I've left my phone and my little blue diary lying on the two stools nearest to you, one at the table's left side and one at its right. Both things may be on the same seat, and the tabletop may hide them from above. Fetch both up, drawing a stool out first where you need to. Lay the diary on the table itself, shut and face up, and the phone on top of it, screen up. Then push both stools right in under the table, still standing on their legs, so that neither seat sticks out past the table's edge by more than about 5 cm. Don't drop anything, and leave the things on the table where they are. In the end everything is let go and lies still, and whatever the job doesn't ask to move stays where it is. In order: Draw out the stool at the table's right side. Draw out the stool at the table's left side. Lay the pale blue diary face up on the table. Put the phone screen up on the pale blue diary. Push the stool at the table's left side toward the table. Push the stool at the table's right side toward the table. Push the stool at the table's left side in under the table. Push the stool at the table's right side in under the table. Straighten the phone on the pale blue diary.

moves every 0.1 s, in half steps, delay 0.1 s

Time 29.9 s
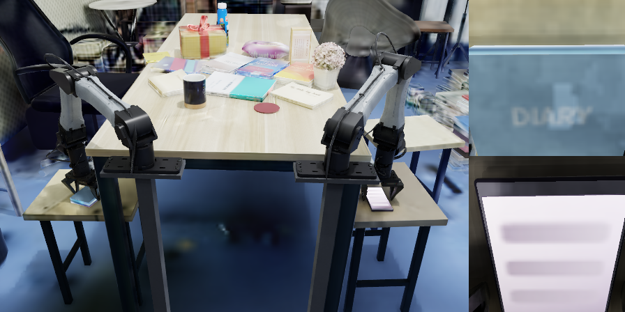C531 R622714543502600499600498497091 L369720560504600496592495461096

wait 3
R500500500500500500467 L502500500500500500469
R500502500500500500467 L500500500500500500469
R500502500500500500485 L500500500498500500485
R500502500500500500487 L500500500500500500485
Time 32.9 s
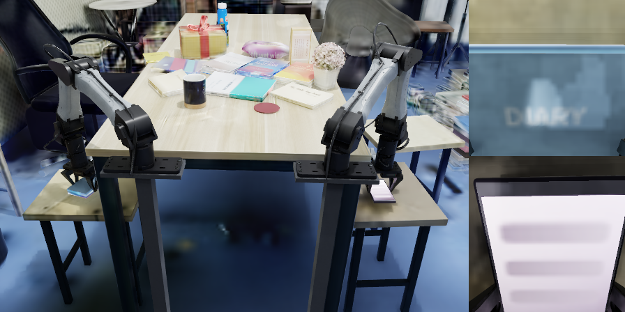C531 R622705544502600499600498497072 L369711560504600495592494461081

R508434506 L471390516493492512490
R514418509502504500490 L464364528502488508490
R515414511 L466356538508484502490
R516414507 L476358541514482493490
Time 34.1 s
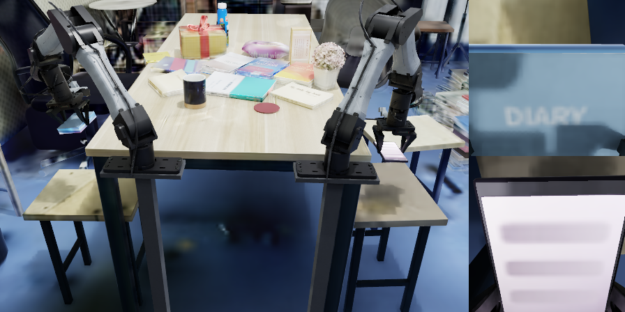C531 R624665542499600495600501495072 L371649566522597504595479476081

R503404522508506494490 L589390519487486521490
R497418522508506494490 L588422503483486525490
R497430524508506494490 L577452488480484527490
R491438524508504494490 L567470480478484527490
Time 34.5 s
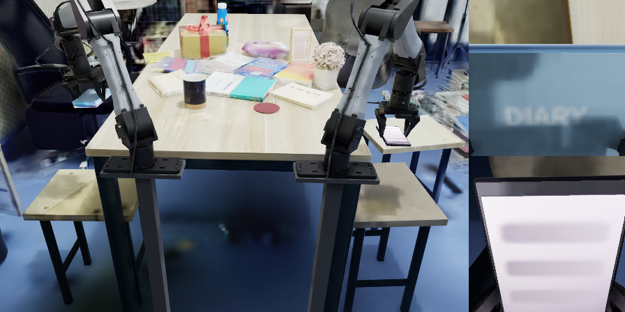C531 R622651541500600497600500492072 L387631570512599500597488477081

R493456526508502496490 L543482482483484521490
R489456525508502496490 L543482482487486523490
R483454523506504496490 L553482483491488524490
R475446525506504496490 L565480482491490526490
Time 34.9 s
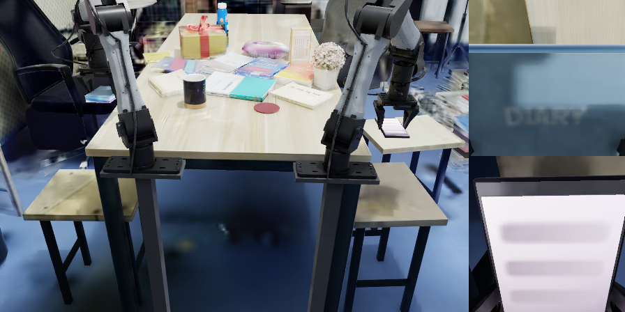C531 R620644541501600497600499492072 L398627567503600492598496480081

R484454527508504496490 L549482491495490522490
R483460525508504496490 L547488489499488518490
R475460525506504496490 L555494483499488516490
R465456524506502496490 L565492480499488516490
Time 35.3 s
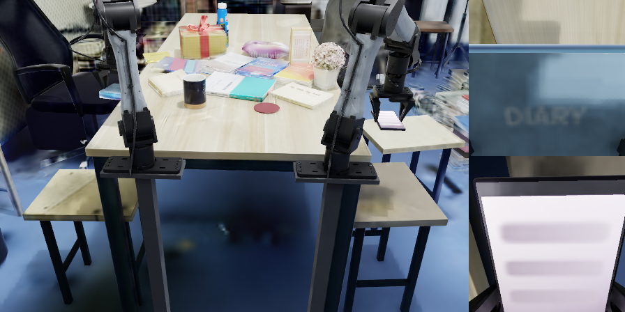C531 R615638541501600498600499491072 L409625564495599489598503480081

R473464523506502496490 L553492491501490512490
R471470518506504498490 L551494491502488508490
R463476516 L559498485502488506490
R453474515 L569500482502488504490
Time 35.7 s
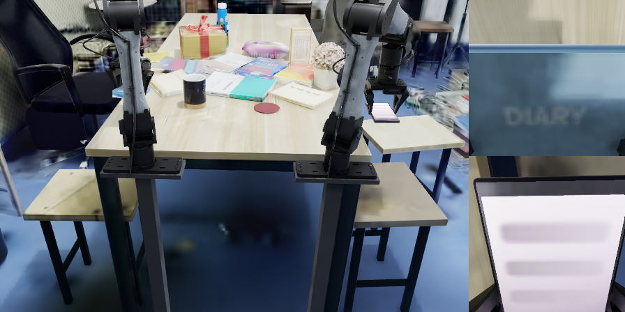C531 R610632542503600500600497492072 L420623562491599490598507481081

R461480512 L555498489504490502490
R458486508 L555500487504488498490
R452490505 L565502484502488496490
R442490505 L579504480502488492490
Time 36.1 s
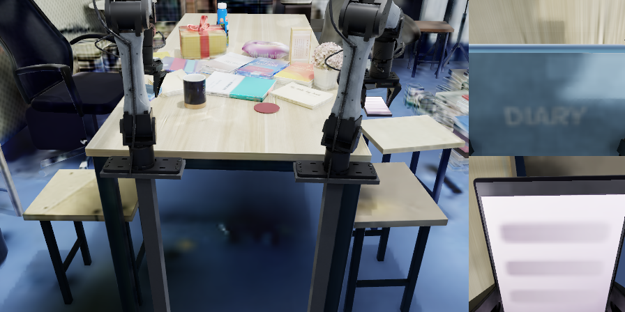C531 R604628543504600501600497492072 L430623559490599491598508481081

R456492506 L565504488502490492490
R456494506 L565504486499488490490
R450496503 L571504484497488488490
R442496503 L585504479497488484490
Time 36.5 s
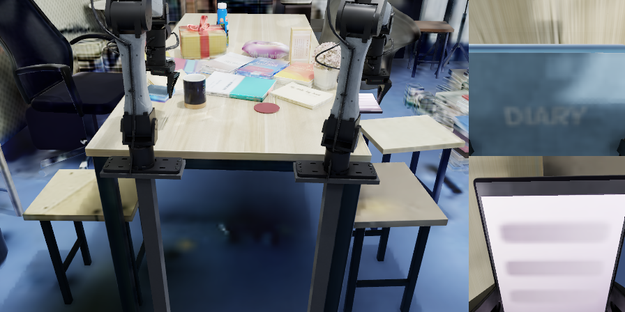C531 R597625544503600502600497492072 L442623556495599491598504482081

R456498504498504502490 L565504482497488486490
R456498504 L567502482497486486490
R450500501 L573504480495486486490
R442498499 L588504475493488484490
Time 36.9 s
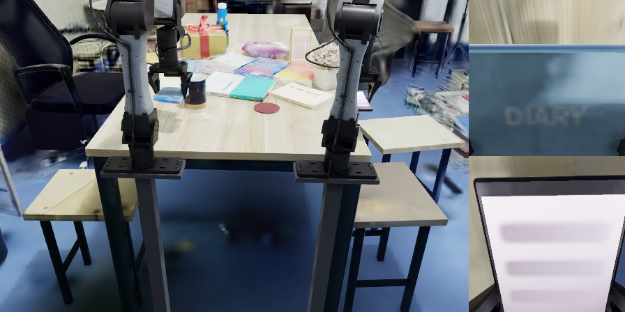C531 R589624544503600501600497493072 L453623553502599490599497483081

R456500500 L567504482495488486490
R456500500498504502490 L567506482493488488490
R450502499496504502490 L575508482493488490490
R440500499 L587510479491488489490
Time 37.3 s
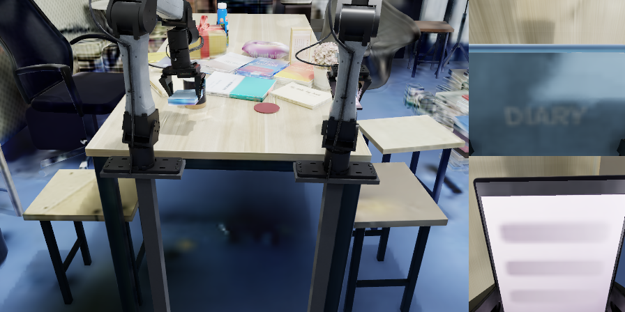C531 R581622543503600501600497493072 L464623549508599487598490485081

R454502499498506502490 L569510484490486491490
R456502498498506502490 L567518486492486496490
R450502495498506502490 L575524488494486500490
R440500495 L587530483492486502490
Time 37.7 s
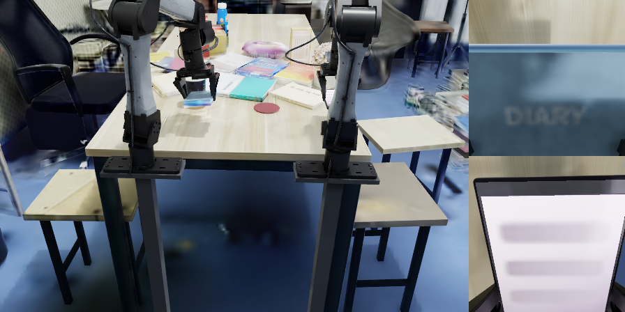C531 R574622543503600501600498494072 L476623545513598487598485486081

R456500498498506502490 L563528488492486502490
R456500498498506502490 L560534497500484508490
R450502497496506502490 L566542504509484515490
R440500495 L574554502513484521490
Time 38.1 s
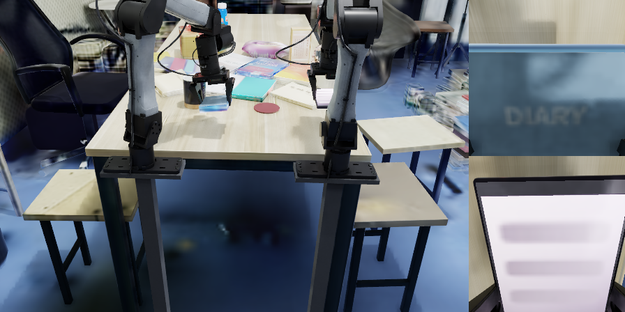C531 R566621542502600501600498495072 L488627543513598488598485487081

R454500497 L552544505511484521490
R454496499500506502490 L539546512511482521490
R452496499 L541544520515484519490
R450494501 L541546522515486517490
